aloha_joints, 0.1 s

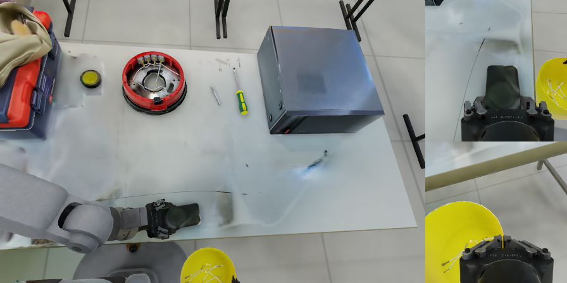R joints -152 67 44 112 40 4 -1, 22 -387 -73, 57 -7 -82, -26 -96 -10, 3. L joints 0 -74 88 -113 -80 26 -31, 213 -200 25, 9 -63 -77, -99 -14 -1, 65. Camera 150 -200 850, 35 -14 -93, -5 -99 13
[0.007, -1.294, 1.537, -1.979, -1.396, 0.445, -0.540, 0.64, -2.650, 1.173, 0.765, 1.954, 0.704, 0.074, -0.017, 0.03]

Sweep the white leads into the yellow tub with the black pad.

[-0.020, -1.227, 1.552, -2.002, -1.407, 0.410, -0.545, 0.24, -2.805, 1.196, 0.968, 2.058, 0.782, 0.029, -0.133, 0.00]
